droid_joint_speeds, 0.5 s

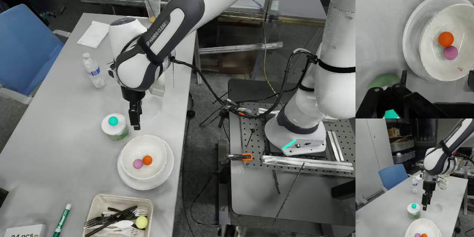R joints -14 21 13 -124 21 141 -27, 556 42 121, -2 31 -95, -15 94 31, 84. Camera 378 403 776, 5 -51 -86, -100 -9 0

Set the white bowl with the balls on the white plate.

[-0.01, 0.01, 0.01, 0.00, 0.01, 0.00, -0.01, 0.00]
